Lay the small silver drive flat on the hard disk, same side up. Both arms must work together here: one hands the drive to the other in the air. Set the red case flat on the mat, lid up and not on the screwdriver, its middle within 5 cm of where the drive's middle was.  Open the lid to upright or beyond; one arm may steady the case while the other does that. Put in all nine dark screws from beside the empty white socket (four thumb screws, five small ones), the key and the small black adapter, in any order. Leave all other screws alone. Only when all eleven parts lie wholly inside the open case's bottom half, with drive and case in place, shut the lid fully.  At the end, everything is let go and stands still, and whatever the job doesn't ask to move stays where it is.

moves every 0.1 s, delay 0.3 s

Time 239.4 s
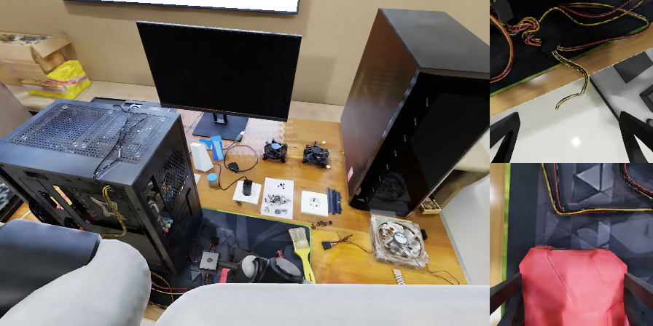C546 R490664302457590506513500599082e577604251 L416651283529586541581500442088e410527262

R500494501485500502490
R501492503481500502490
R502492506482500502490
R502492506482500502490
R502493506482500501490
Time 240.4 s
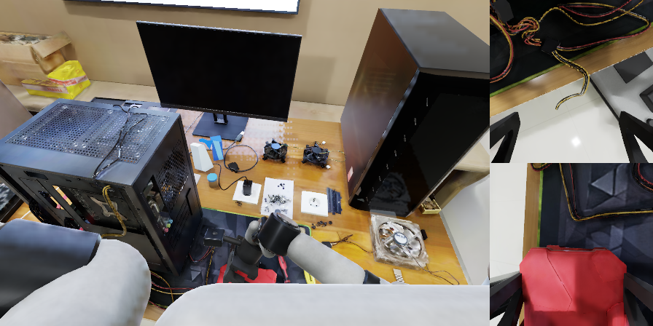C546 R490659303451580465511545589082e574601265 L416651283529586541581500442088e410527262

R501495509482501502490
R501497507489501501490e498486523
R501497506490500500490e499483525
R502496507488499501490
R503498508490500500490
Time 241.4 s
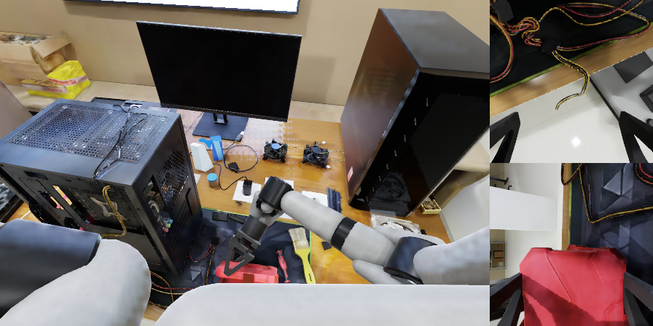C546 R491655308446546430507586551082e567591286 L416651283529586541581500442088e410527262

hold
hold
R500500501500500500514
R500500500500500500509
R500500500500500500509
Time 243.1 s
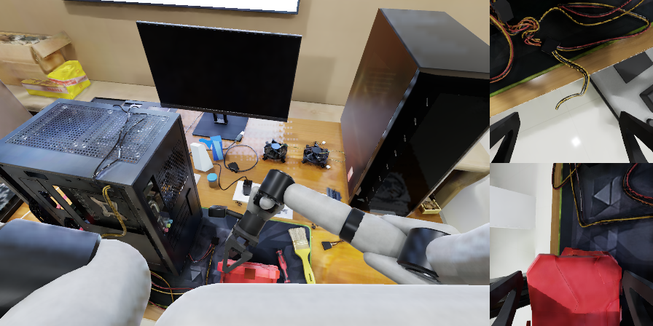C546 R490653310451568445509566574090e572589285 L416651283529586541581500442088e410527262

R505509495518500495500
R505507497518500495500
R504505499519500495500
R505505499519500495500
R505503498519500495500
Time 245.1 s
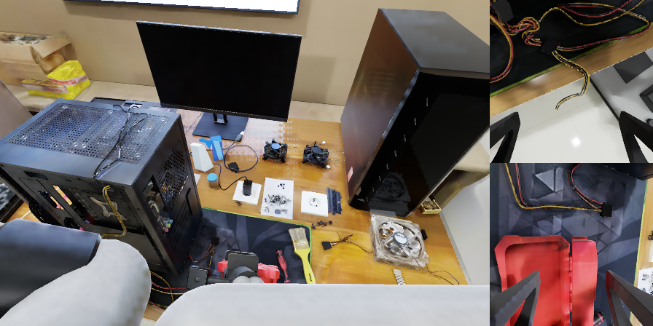C546 R493651306474583550511451586056e579598262 L416651283529586541581500442088e410527262

R502500501500500500492
R501500501500500500492
R500500500500500500492
R500500499500500500492
R499500499500500500492
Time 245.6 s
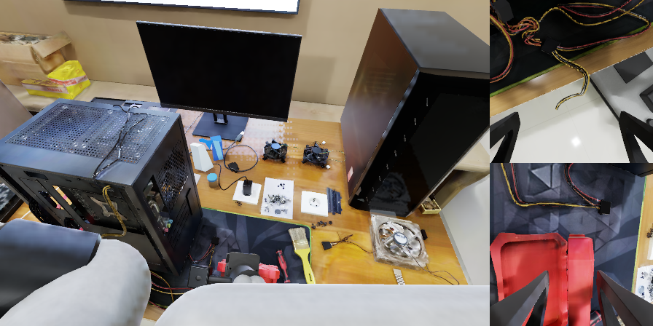C546 R494651307475583551511450586039e579598263 L416651283529586541581500442088e410527262

R500500500500500500492
R500500500500500500492
R500500500500500500492
R500500500500500500492
R500500500500500500493
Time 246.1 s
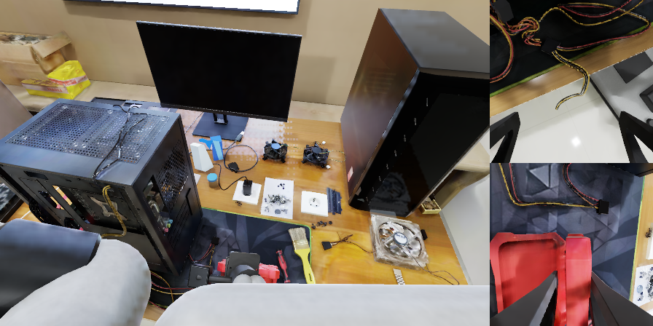C546 R494651307476582551511450586025e579598263 L416651283529586541581500442088e410527262

R500500499500500500495
R500500500500500500495
R500501499500500500495
R501499504491500501506
R501497509483500502500
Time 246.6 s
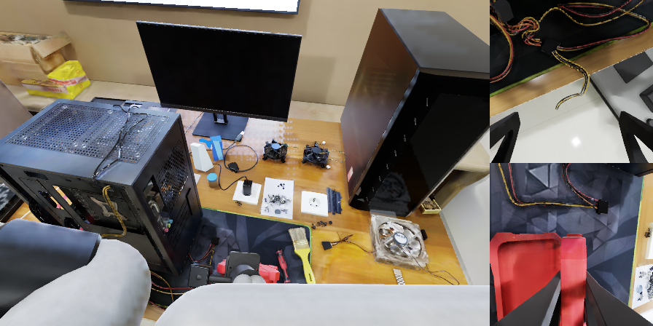C546 R494651307476582551512450586017e580597265 L416651283529586541581500442088e410527262

R502497511479499502500
R502497511480500502500
R502498512480500502500
R502499511479500502500
R502500512480500502500
R502501512480500502500
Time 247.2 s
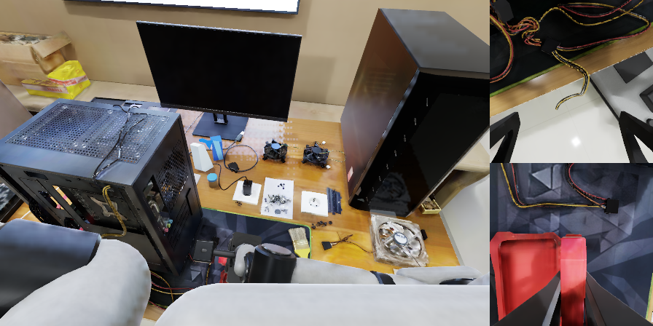C546 R494650312472592526513477596017e580593272 L416651283529586541581500442088e410527262

R501502512480499503500
R501503511480499503500
R501503511480500503500
R501504511480500502500
R501504510481500502500
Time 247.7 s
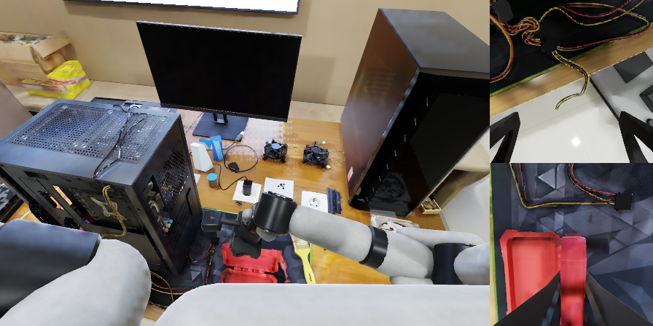C546 R496650318468594492514513598017e579587283 L416651283529586541581500442088e410527262

R501505511482499502500
R500505511486499502526
R501506512490500501526
R499506515497500501518
R499507519503499500500
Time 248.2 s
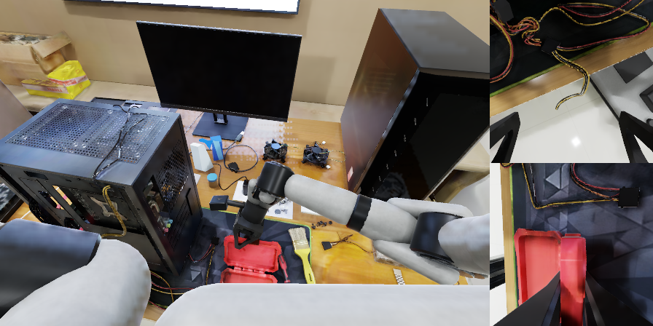C546 R497653324464585461513546588025e574582291 L416651283529586541581500442088e410527262

R499504514504499500500
R500503514507499500500
R501504515509499499500
R502504516509500499500
R501493514511500499500
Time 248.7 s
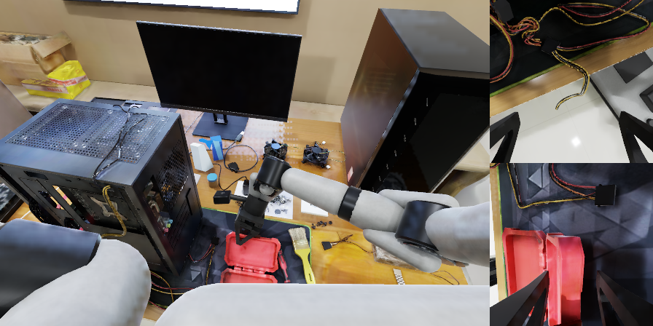C546 R497656329464584460513547587042e570580294 L416651283529586541581500442088e410527262

R501484513514500499500
R501487508510500499500
R504498503504500498500
R505503501
R503502501
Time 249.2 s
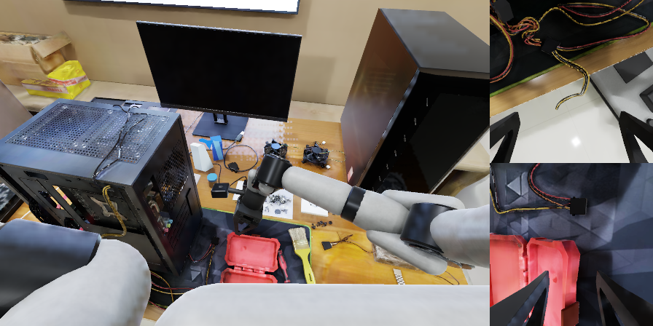C546 R496652336464591477512529595042e572581293 L416651283529586541581500442088e410527262

R503501502
R502501502
hold
hold
hold
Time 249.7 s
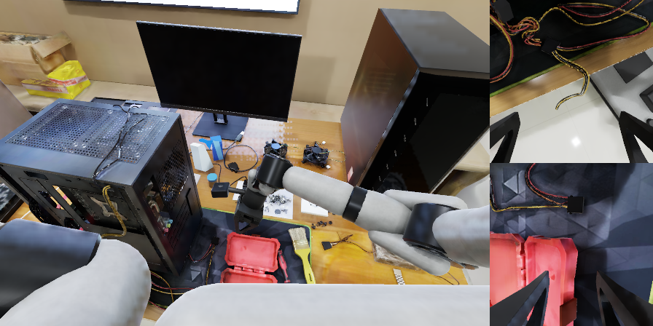C546 R497653336466591478513528595042e574580293 L416651283529586541581500442088e410527262

hold
R516490498500500500495
R531481495500500500495
R540485496500500499492
R540495497500501497492
R538500497499501497492
R535500496499500498500
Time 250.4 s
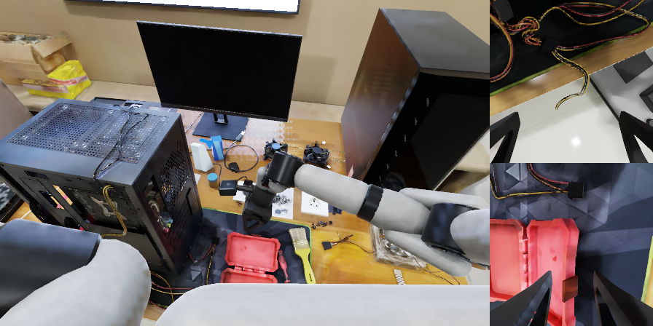C546 R505649336467592480513526596036e579578292 L416651283529586541581500442088e410527262

R535501498500500499500
R534500498501500499500
R534500497500501499500
R534502496500501498500
R535503497
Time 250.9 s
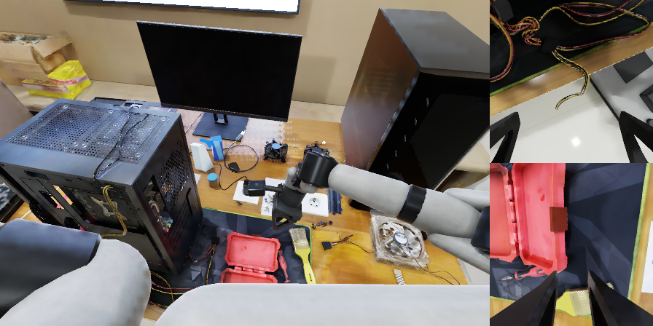C546 R524649336472594482516523596027e592573287 L416651283529586541581500442088e410527262

R534502498501500498500
R535501498501501498500
R534501497501500498500
R535502498501500498500
R534502498501501498500
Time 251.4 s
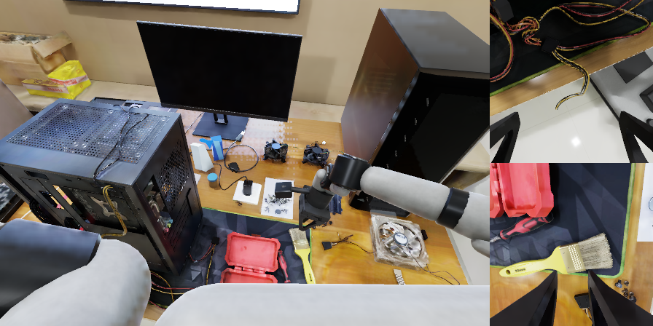C546 R543650335476596484519520596027e602567281 L416651283529586541581500442088e410527262

R533501498501501499500
R533501498501500499500
R535502498501500498500
R534502498501501498500
R535502498501501498500
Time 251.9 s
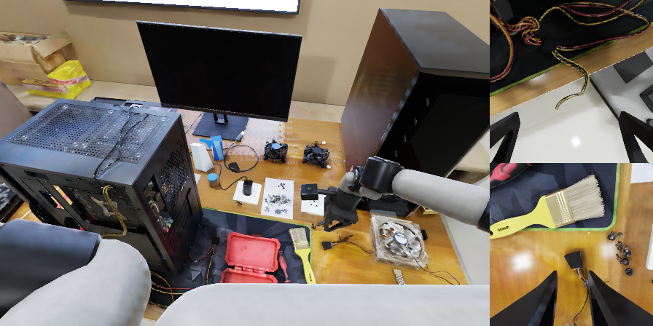C546 R561650335480597487521517596027e609561275 L416651283529586541581500442088e410527262

R535503498501501498500
R536503498501501498500
R535503497501501498500
R535502497501501498500
R534502498501501498500
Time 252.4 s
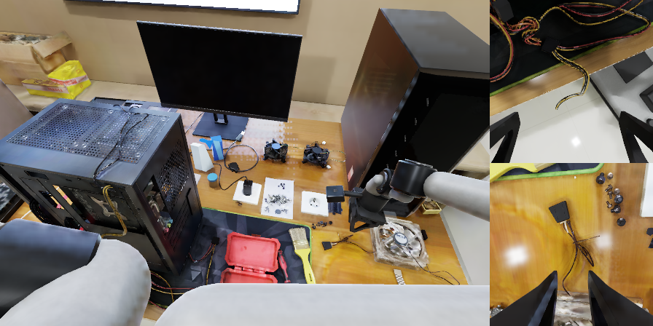C546 R577651335484598490523513596027e614556271 L416651283529586541581500442088e410527262

R535502498501501498500
R534502498501501498500
R534503498501501498500
R534503498501501498500
R534502498
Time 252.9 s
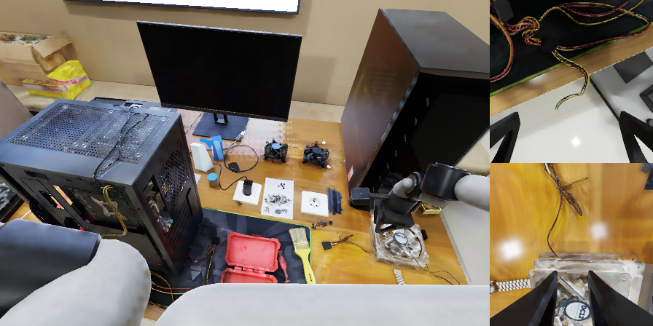C546 R597652335490599493525509596027e617551267 L417651283529586541581500442088e410527262

R534502498501501499500
R534502498501501498500
R533503498501501498500
R534503499501501498500
R535502499502500498500
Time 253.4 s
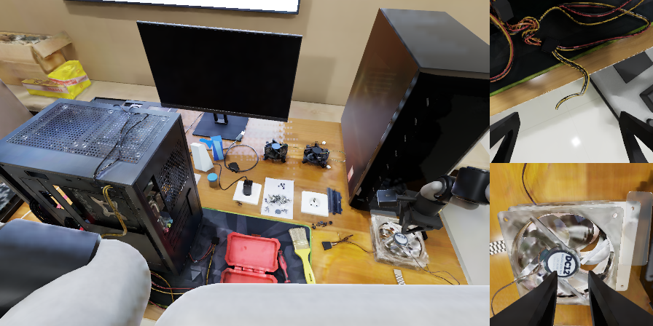C546 R614652334494600496527506596027e619549265 L417651283529586541581500442088e410527262

R531502499502500498500
R526502498
R520502499500500499500
R510502499
R506502500
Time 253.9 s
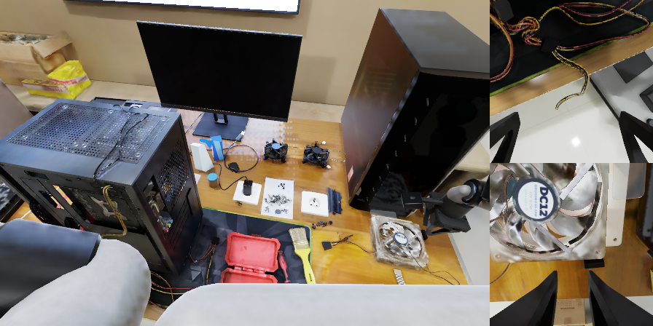C546 R631653334498600498529502596027e619549264 L417651283529586541581500442088e410527262

R504503500500499501500
R508502499
R506502498
R504501499500500500500
R503502499
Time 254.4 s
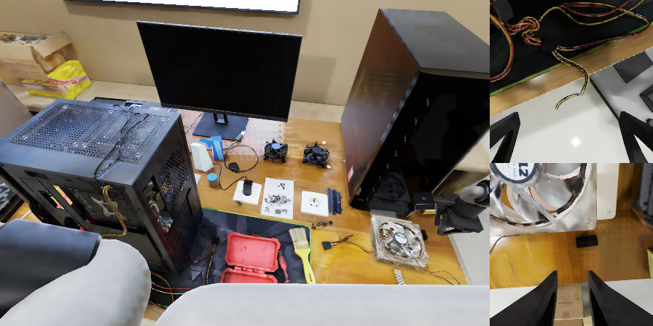C546 R638653334500600500530500595027e619550264 L417651283529586541581500442088e410527262

R504502499
R505502498
hold
R497502499
R496501500
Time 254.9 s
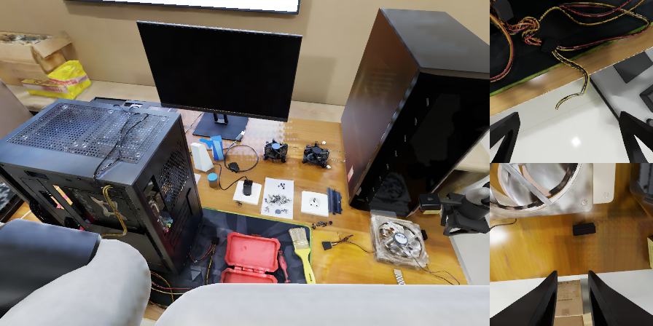C546 R642653334501600500531500595027e619550264 L417651283529586541581500442088e410527262

R496501500
R498501499
hold
hold
hold
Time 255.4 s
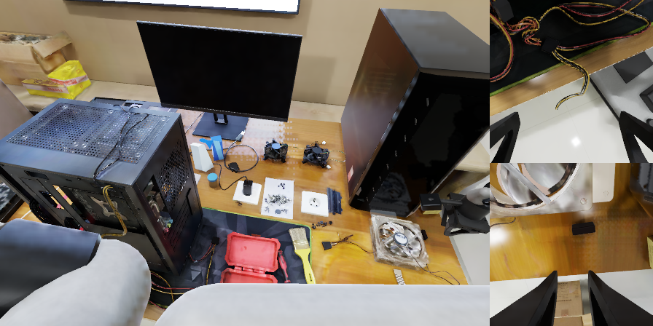C546 R641654334500600500530500595027e619550264 L417651283529586541581500442088e410527262

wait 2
R500501501501492499500
R499502502502484500500
R499503502503481500500
R501503502503481500500
R499503504504481500500
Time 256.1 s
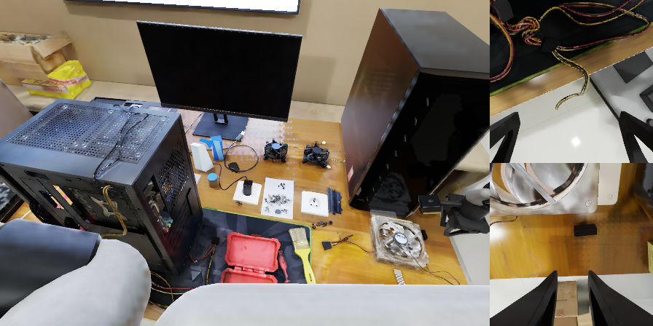C546 R640654334500600500518500598027e619551264 L417651283529586541581500442088e410527262

R499503504504481500500
R498503504504481501500
R498504504503482501500
R498503504503482501500
R495503505504481501500
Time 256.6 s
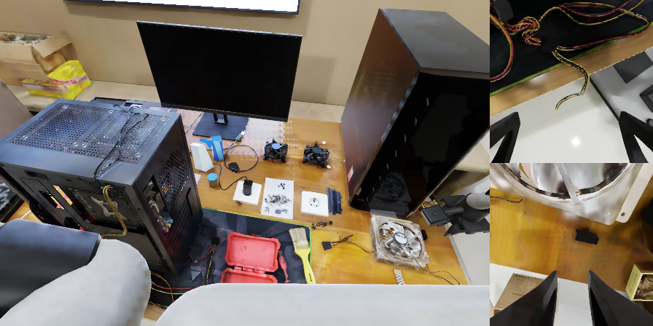C546 R641655335499600504483496599027e618554265 L417651283529586541581500442088e410527262

R496503505504481501500
R496503505504481501500
R496503505504481501500
R495501507504481502500
R495500508504481502500
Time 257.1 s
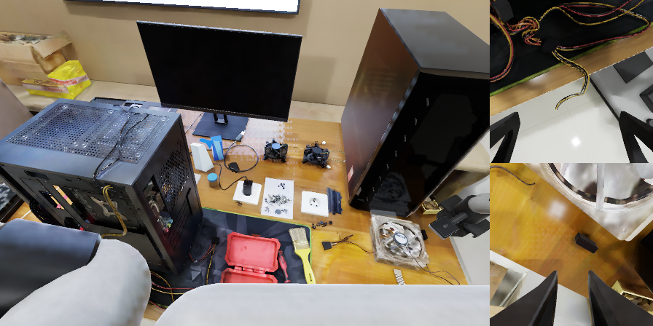C546 R641657335498600507454493589027e616558268 L417651283529586541581500442088e410527262

R494501508504481502500
R492502508504481502500
R493502507504481502500
R493501507504481502500
R493500507503481502500
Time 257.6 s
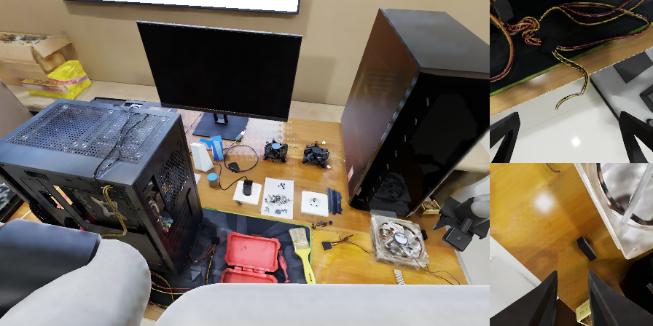C546 R641659336495599509424490565027e611564274 L417651283529586541581500442088e410527262

R493501508503481502500
R492502509504482502500
R491508511503489502500
R494514506501496502500e508527492
R499517502e504526496
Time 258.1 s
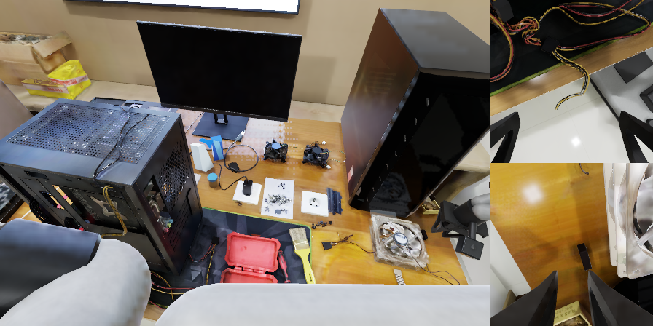C546 R640660337491599510409488539027e606567280 L417651283529586541581500442088e410527262

R498512502e503519497 L500503503
R497510504
R497508503 L500498499
R497507504e500507501 L500496499
R495507507502499502500 L500497501
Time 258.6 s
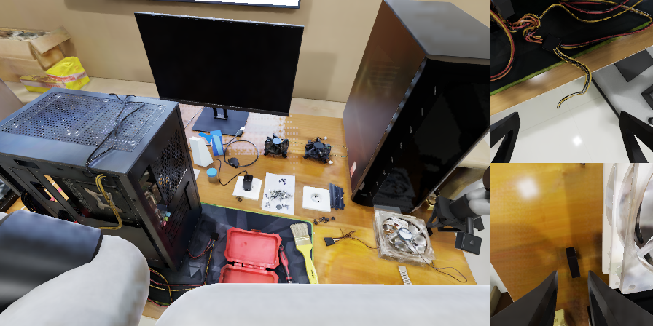C546 R639662338490599510406488533027e608570279 L417648282529587541581501442089e414524263

R496507504 L500498501
R496508505
R497505502
R496501504502500502495 L500498499
R496498507502499502495 L501498500
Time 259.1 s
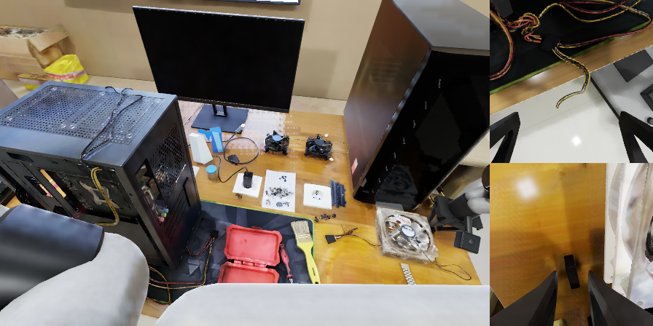C547 R635661335490599510407487534027e604569275 L413644280529587541581500441089e411520262

R497498505502499502494
R497500503501499502494
R497500503501500502494
R500501500500500501494e498496503
R501502498500500500495e497494504
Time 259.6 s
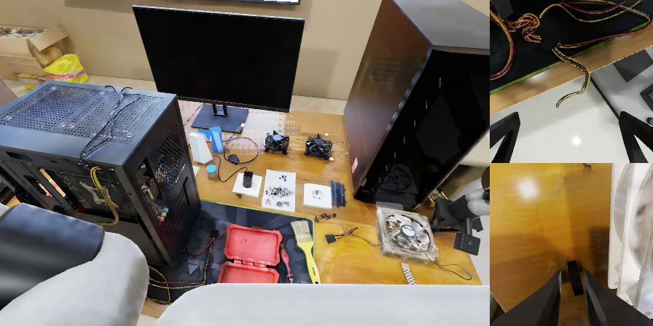C547 R634662336490599512407486533017e604569276 L413643279530587540581500441089e411520262

R501497504501500500495
R501497503501500500495e497500500
R500500499500500500495
R497501499499500500495
R502502496498500499495e496500502
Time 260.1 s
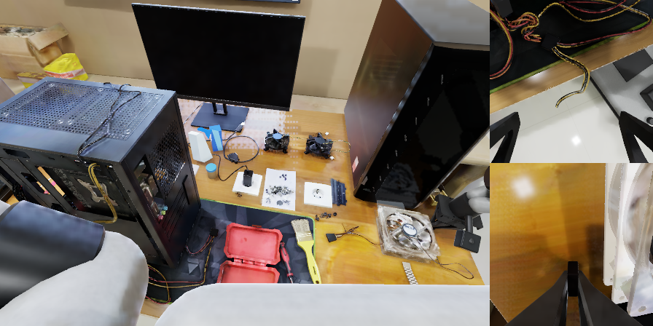C546 R638659340489599512407485533008e607566279 L416640281529587541581500442089e415517264

R502501499500500500495
R500500501500500500507
R497500502
R499500502
hold
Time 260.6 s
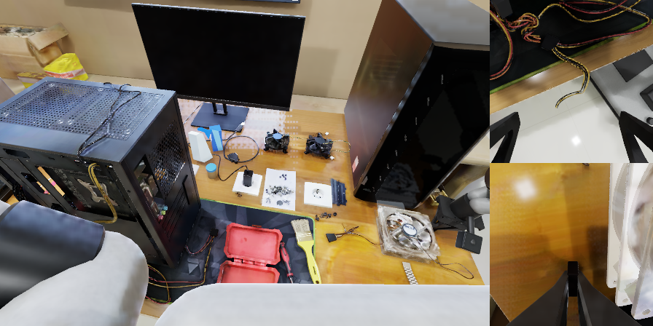C546 R638659339489599511407486533008e607566279 L416640281529587541581500442089e415517264

hold
hold
hold
R503478497
R505455494
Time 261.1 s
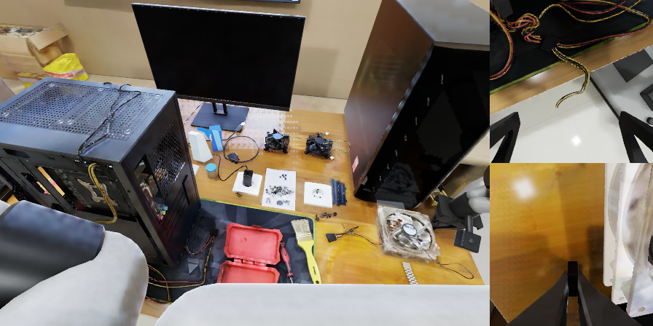C546 R637659339489599511407485533008e608564278 L416640281529587541581500442089e415517264

R503448489500503498500
R499458483499506496500
R480483480497507499500
R473501481497508500500
R471505485498508499500
R470502488499507499500
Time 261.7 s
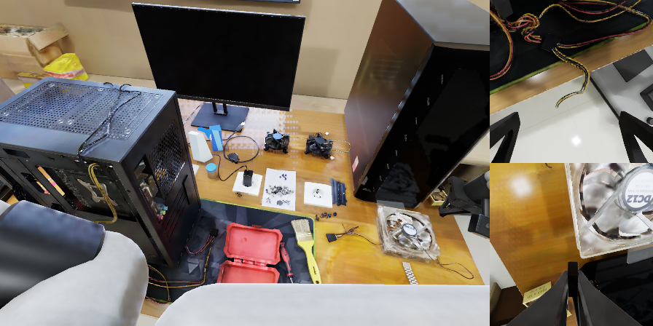C546 R632639338488598514409483537008e619550267 L416640281529587541581500442089e415517264

R471500490500508499500
R471500491500508499500
R470499492499508499500
R469500492499508500500
R468500492500508500500
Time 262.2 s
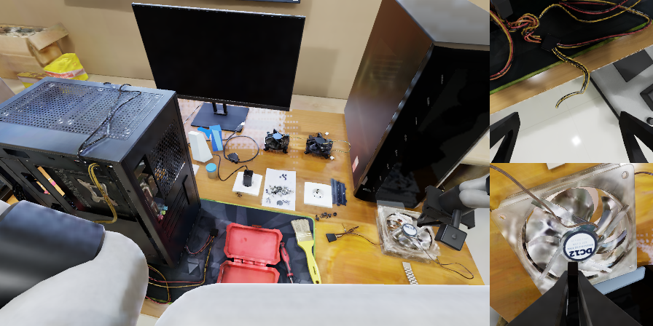C546 R613642331488598514415483550008e621540260 L416640281529587541581500442089e415517264

R468501491500508500500
R468501490499508500500
R468500491499508500500
R468500491499508500500
R467501491499508500500
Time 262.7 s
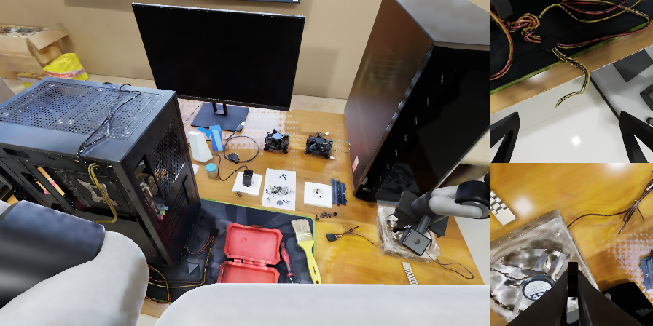C546 R596642327489598515423483562008e621536257 L416640281529587541581500442089e415517264

R467502491499508500500
R466502491499508500500
R463502490499508501500
R463502490499508501500
R463504489498507501500
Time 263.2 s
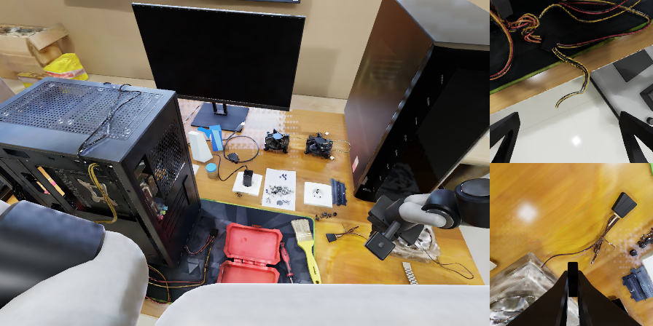C546 R582642324492598516432483571008e621537257 L416640281529587541581500442089e415517264

R463504489499507501500
R463503489499507501500
R463503488499507501500
R463503490499508501500
R462503489498508501500e489524514
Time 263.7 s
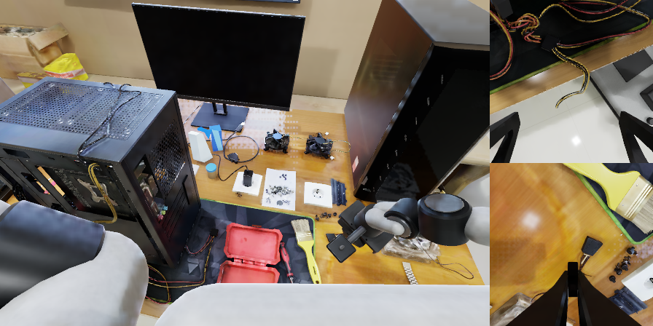C546 R562643320493598517444483581008e619546259 L416640281529587541581500442089e415517264

R461502489498507502500e486522517
R463499495500507501500
R465497501502508500500
R462502491499507501500
R462503489499507501500
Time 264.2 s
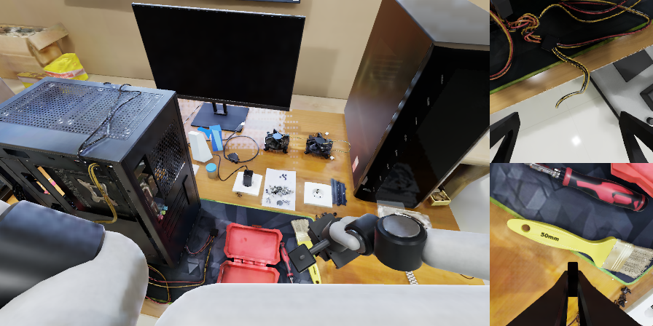C546 R545644315494598516456483588008e614559265 L416640281529587541581500442089e415517264

R463502490499508501500e473524522
R461502490499507502500e470521524
R462500494500507501500
R462500494500507501500
R461500491499507501500
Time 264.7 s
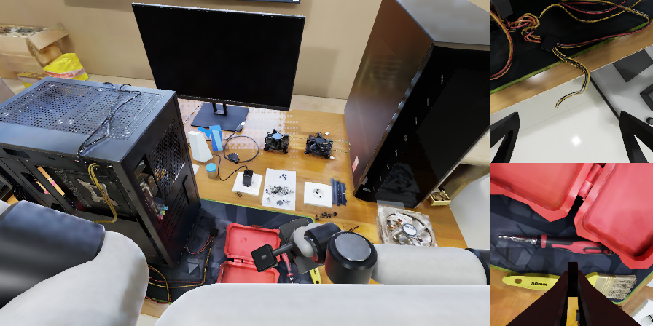C546 R527646310496599516468484593008e603572273 L416640281529587541581500442089e415517264

R475499495499504501500
R478499497500504501500
R480501496500505500500
R476501493499504501500
R484499496
